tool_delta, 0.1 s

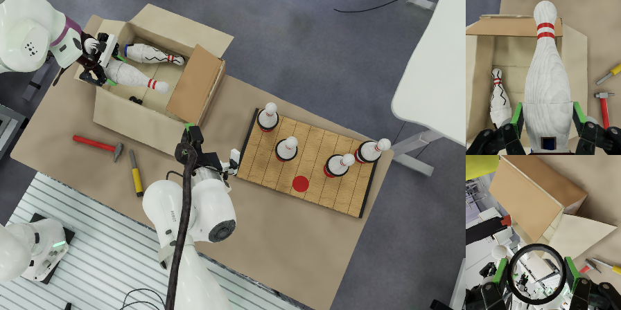R -142 1039 234, -31 55 77, -19 76 -62, 72. L -345 1017 417, 45 88 -16, -33 -1 -95, 65. Camera 1262, -1 99 17, 100 1 0

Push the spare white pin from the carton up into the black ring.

R500500500500500500460 L521562529500504500460
